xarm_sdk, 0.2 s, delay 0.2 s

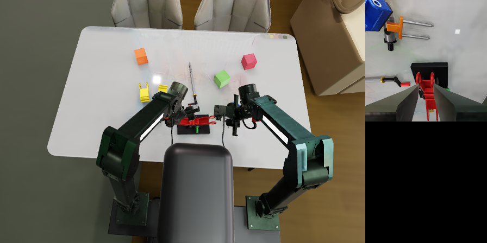R 362 -123 127, 14 37 -92, -99 8 -12, 21. L 345 57 133, 7 -29 -95, -18 94 -30, 46. Camera 46 49 949, 34 2 -94, 3 -100 -1
right.set_servo_cartesian([361.9, -123.1, 127.5, -172.7, 22.0, -92.0])
right.set_gripper_position(185)
left.set_servo_cartesian([344.9, 57.1, 132.9, -162.6, 0.6, -169.2])
left.set_gripper_position(403)

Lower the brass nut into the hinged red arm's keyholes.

right.set_servo_cartesian([342.1, -186.8, 144.8, -163.6, 16.1, -98.1])
right.set_gripper_position(187)
left.set_servo_cartesian([361.6, 122.0, 136.6, -169.3, -7.0, -162.1])
left.set_gripper_position(594)
